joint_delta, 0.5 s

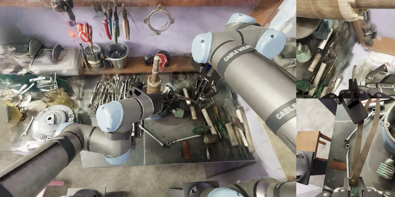R joints -82 -92 -103 -99 110 -91, 381 -235 235, -43 29 -86, 90 15 -40, 18. L joints -102 -84 -143 8 53 -74, 381 -131 259, 48 -72 -50, 43 -31 85, 2. Camera 76 -1 771, 51 -4 -86, -4 -100 2

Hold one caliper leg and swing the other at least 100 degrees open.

R501498502494502701483 L500500500500500500498
